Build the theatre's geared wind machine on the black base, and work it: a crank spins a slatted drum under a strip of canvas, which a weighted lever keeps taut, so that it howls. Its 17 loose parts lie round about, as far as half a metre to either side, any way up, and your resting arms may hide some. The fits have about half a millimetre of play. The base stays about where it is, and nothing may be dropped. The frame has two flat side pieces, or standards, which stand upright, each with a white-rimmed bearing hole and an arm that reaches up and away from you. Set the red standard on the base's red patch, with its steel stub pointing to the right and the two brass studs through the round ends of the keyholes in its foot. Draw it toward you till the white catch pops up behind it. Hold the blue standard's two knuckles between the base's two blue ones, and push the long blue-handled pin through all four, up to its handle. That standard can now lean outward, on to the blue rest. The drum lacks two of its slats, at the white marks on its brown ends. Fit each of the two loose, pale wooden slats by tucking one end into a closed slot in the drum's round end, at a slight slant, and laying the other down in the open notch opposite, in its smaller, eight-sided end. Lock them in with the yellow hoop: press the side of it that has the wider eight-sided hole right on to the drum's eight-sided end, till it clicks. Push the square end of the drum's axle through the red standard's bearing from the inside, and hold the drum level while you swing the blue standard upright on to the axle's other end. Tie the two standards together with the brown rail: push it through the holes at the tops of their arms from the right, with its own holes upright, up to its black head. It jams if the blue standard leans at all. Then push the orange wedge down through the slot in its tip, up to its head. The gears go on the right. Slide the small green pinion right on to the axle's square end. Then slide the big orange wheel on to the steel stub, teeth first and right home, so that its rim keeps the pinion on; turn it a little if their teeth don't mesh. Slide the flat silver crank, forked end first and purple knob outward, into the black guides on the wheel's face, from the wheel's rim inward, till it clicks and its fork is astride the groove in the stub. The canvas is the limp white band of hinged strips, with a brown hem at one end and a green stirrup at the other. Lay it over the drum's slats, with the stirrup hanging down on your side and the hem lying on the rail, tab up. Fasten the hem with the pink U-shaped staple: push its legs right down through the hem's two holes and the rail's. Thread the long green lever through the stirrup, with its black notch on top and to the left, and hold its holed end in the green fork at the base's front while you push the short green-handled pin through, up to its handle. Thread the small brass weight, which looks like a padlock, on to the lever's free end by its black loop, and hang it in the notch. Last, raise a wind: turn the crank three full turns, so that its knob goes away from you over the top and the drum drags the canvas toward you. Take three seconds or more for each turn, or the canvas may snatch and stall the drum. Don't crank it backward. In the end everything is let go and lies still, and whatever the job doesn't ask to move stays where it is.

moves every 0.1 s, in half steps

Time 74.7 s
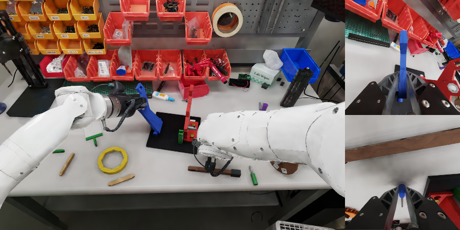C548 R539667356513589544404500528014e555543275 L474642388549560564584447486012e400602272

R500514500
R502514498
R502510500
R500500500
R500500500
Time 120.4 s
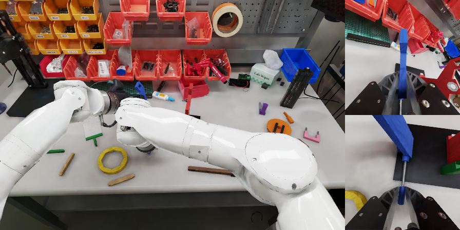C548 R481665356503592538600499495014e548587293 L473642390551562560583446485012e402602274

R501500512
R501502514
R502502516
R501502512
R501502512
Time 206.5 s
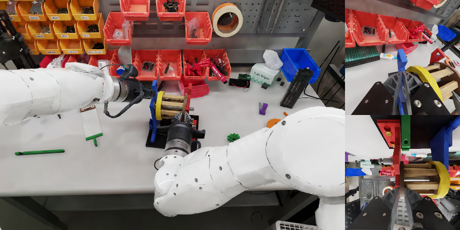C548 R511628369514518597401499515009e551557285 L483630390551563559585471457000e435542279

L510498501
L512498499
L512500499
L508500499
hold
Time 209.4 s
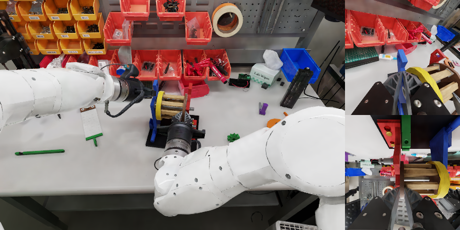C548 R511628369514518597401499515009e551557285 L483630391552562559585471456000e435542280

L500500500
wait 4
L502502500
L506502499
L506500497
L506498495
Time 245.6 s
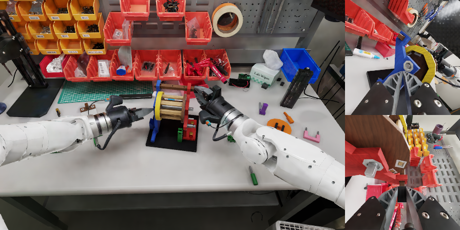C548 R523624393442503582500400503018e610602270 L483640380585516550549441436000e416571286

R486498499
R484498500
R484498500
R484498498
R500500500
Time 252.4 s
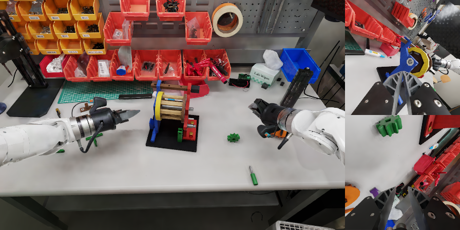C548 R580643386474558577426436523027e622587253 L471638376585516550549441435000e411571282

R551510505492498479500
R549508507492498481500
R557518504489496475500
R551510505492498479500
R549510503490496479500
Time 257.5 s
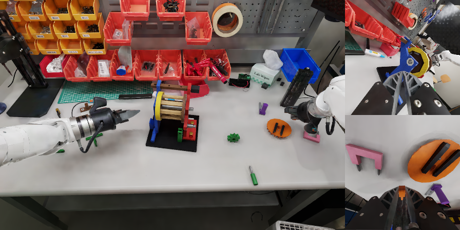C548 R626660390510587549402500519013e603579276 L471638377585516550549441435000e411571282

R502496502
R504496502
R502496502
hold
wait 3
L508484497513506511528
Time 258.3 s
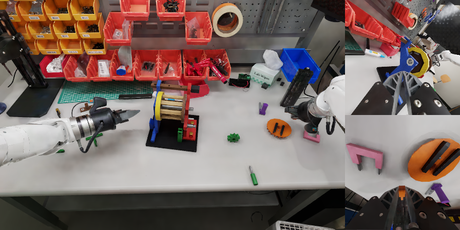C548 R627659390510587549402500519014e603579276 L471638376585517549549443434004e411570282

L515466492524512520528
L523454490528516521519
L521458488528516523500
L521460488528516523500
L523458488528516521500
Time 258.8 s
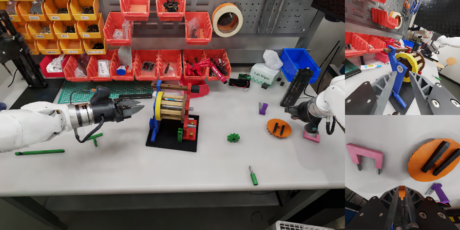C548 R627659390510587549402500519014e603579276 L475627374587522543548473417027e413561279

L521458488528516521500
L521458488528516521500
L523460488528518521500
L525464485528518519500
L529474485530518519500
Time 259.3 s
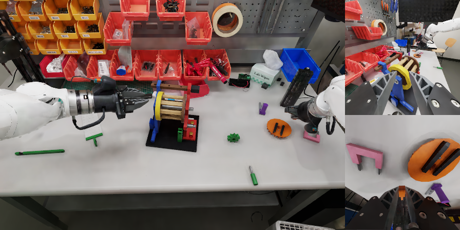C548 R627659390510587549402500519014e603579276 L480617372589528537537505407027e417553277

L534484481530518519500
L540494476528520519500
L544500474528520517500
L546504475528520517500
L546504473528520517500
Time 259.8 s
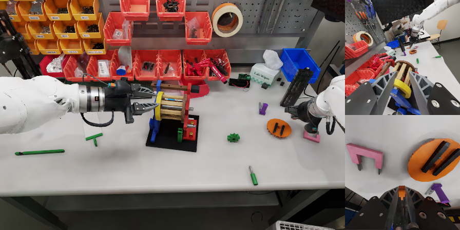C548 R627659390510587549402500519014e603579276 L490615367590533530518536408027e424547277

L546502473530520517500e512486495
L544506474528520517500e503492494
L548496473529522511500
L550498473529524513500
L546504473528522515500
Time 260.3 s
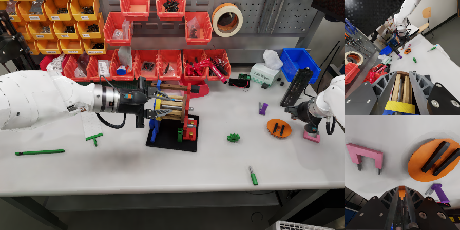C548 R627659390510587549402500519014e603579276 L501615361590538523495561421027e429543277

L544504474528522515500e500496496
L543506472527524513500e481506494
L548492475529524509500
L530498483517514504500
L526500483515514505500e476514498
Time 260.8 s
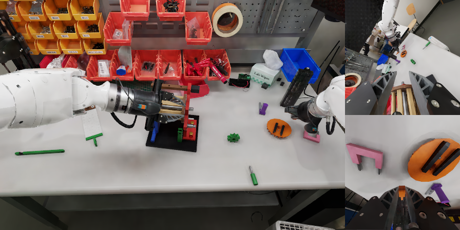C548 R627659390510587549402500519014e603579276 L510616356589543517475575439027e429542277

L528504481517516506500e466522497
L532494483517514504500
L521496488510508503500
L515498490508508501500e476518500
L517500490508510503500e472524503
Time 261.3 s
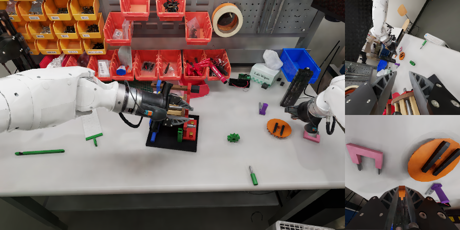C548 R627659390510587549402500519014e603579276 L515616353588545513466580450027e423546276

L517498490508508501500
L517496492510508503500
L515502488508508503500
L517502488508508503500e486516503
L511502491504506502500e482520504
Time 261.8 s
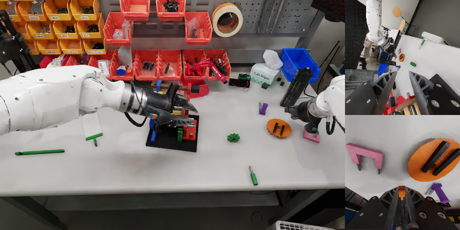C548 R627659390510587549402500519014e603579276 L518616352588547511461583459027e421549277

L507498493
hold
hold
hold
R475494486494492503490 L517522490499492494500
R447486473490482505490 L534542483499484488500
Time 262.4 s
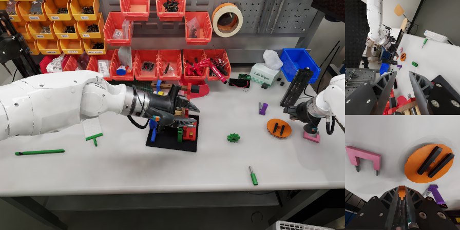C548 R623659388506588547401499515013e604578275 L520618352589543516466584458027e419551277

R439480470488478505490 L545556465497486486500
R443480468488480505490 L545552467497484486500
R443480468488480505490 L545554467495484486500
R443482468489480507490e486460497 L545552465495486486500
R443482470489480507490e480456500 L526532475497492492500
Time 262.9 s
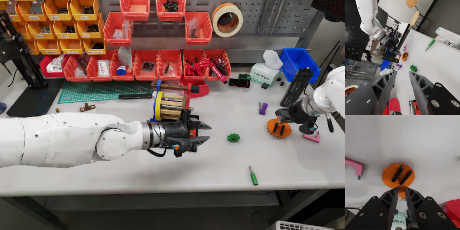C548 R607654380492592538400492497013e603570273 L530631346590533529483586453027e417557281

R443478470490478503490 L512512483
R441478470490478503490 L504500498
R439482468491478507490
R439482468491478507490e472464505
R441484468491478507490e465462508
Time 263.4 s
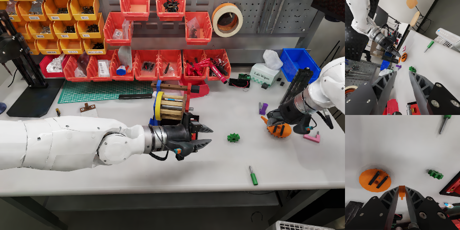C548 R590650372478594527404484478013e600563273 L531631345590533529484586452027e417558281

R445480469490478505490
R443480468490478505490
R443482468493478507490
R439482468493478509490e468472505
R439484468493478509490e463472508
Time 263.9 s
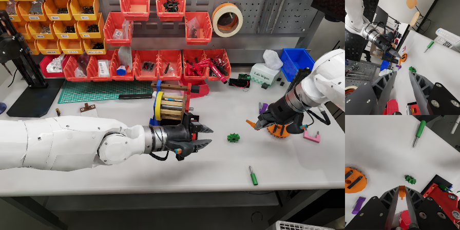C548 R575645364466593516412474461013e594557274 L531631345590533529484586452027e417558281

R445484467492480505490
R443484468493480509490
R441484468495478511490
R441484470495478511490e469484507
R437482468495478511490e465484508
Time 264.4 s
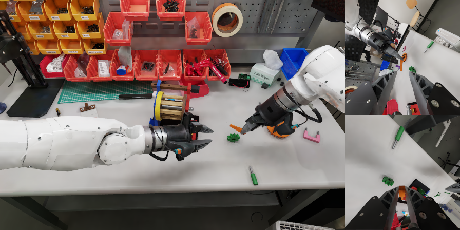C548 R559640355455589503424464446013e588554275 L531631345590533529484586452027e417558281

R443484468495480509490
R445484469495482511490
R464492481497488506490
R470494485498490504490
R470494483499488506490
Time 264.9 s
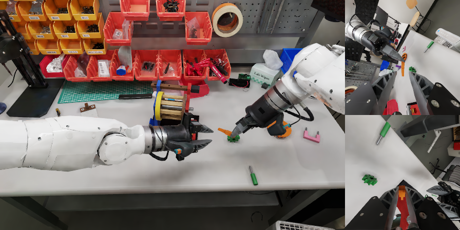C548 R548637350449586495434457438013e585553276 L531631345590533529484586452027e417558281

R470492483499488506490
R477496488498492504490
R479498490496494502490
R483500490496494502490
R485500491
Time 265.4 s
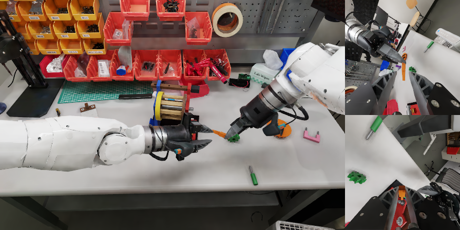C548 R543635347446584491440454435013e584553277 L531631345590533529484586452027e417558281

R487500491500496502490
R485496491498494502490
R487496495498496502490
R492500499
R496502498
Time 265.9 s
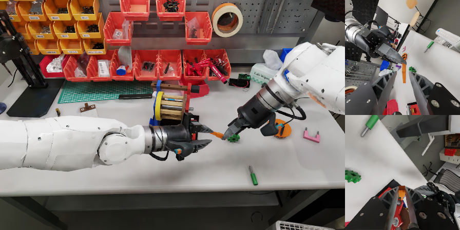C548 R541634346445583489442452434013e583553277 L531631345590533529484586452027e418558281

R498504498
R498504498
R498502498
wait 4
L509508505
L517516508502500498500
L513516513
L511512511
L513506511
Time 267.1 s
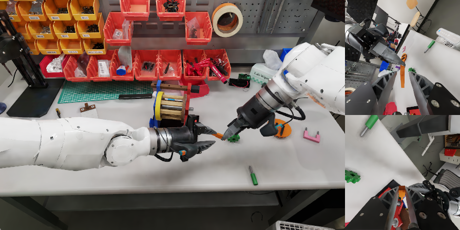C548 R540635346445583489442452434013e583553277 L535634346590532529484587453027e421560285

L513504509
L509504509
L507504509
L509504509
L511504509
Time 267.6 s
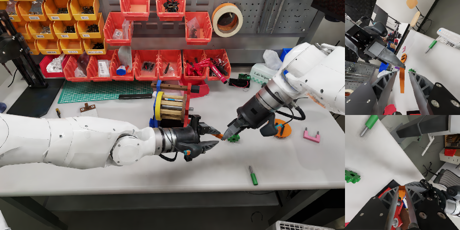C548 R540635346445583489442452434013e583553277 L538635347590532529484587453027e423561287

L505502508502498500473
L499500506502498500473
L498500504502500502486
L498500502500500502489
L498500502500500502489
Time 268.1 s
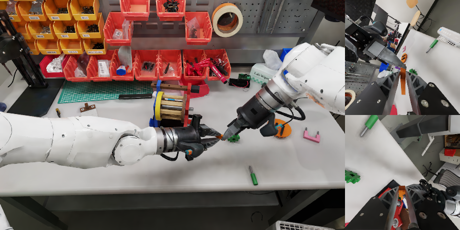C548 R540635345445583488442452434013e583553277 L539635347590532529484587453011e424561287

L498500502500500500489
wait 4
R500500500500500500514
R500500500500500500512
R500500500500500500509
hold
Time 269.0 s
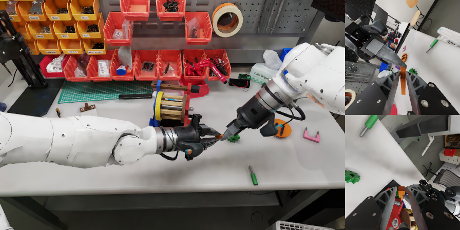C548 R540635345445583488442452434024e583553277 L538635348590532529484587453011e424561287

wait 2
R508486501
R518472502
R535452509
R543438512
R529460511
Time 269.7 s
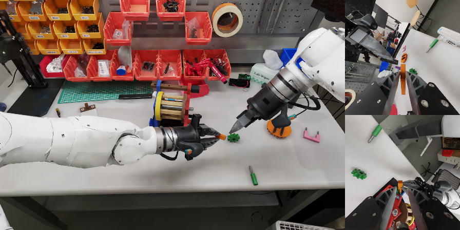C548 R546625346444582488443452434024e583552276 L538635348590532529484587453011e424561287

R511488507
hold
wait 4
L492478517493492489490
L483456534486484477490
L480446544481482472490
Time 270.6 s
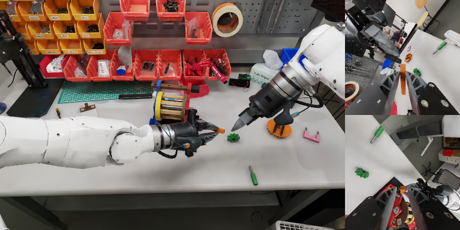C548 R547624347445583488442452434024e583551276 L536630352591524533497584446011e421562286

L480444546481482472490
R496496502516496494500 L478444546483484472490
R492492505529490489500 L478444542483486472490
R484478502535486490500 L485468528490490485490
R482478502537486490500 L495490511
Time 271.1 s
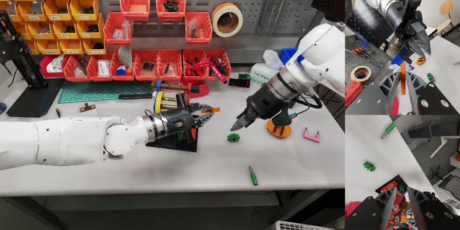C548 R546624348453588502444471422024e585544269 L532619360590511542520575437011e417565285

R482480500535486488500
R482478500535486486500
R484480500535486485500
R484480500533486485500
R484480500532484483500
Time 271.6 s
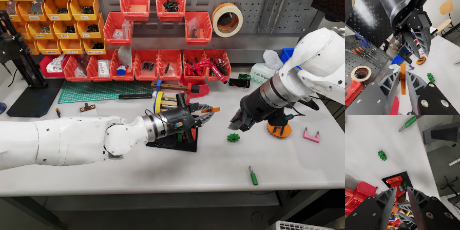C548 R543621349465590524452505412024e587535256 L532619360590511542520575437011e417565285

R482482500532484481500
R482482500530486481500
R482484500530486479500
R482484500530484477500
R480484500528484475500
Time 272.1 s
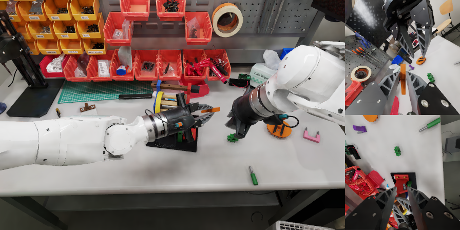C548 R541618350478587545467537413024e584529246 L532619360590511542520575437011e417565285

R482484500525486473500
R480486500525486473500
R482486500525486471500
R484488498525488469500
R482486500523488470500
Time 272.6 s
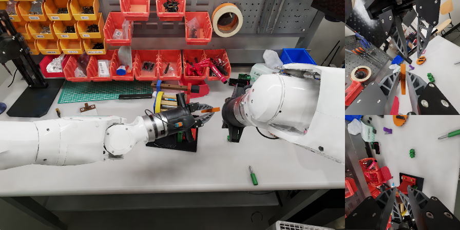C548 R538615351494578562489561422024e577524241 L532619361590511542520575437011e417565285

R482488498521488468500
R488492499514492481500e460488486
R488494497512494481500
R492490501516494474500
R486494497512494481500
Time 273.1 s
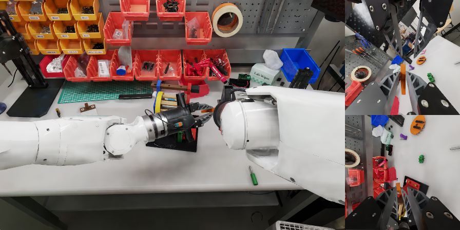C548 R536613352506569572507572431024e566522238 L532619361590511542520575437011e417565285

R488492499512494479500
R488490501515494472500
R486494499512494479500
R490500497503496492500
R496500498
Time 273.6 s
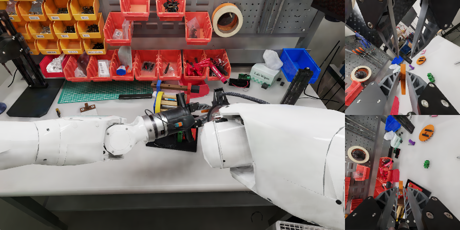C548 R535612352513561578520575437024e559521237 L532619361590511542520575437011e417565285

R496498500
R496498500
R496498498
R496498498
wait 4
R503508514499492506500
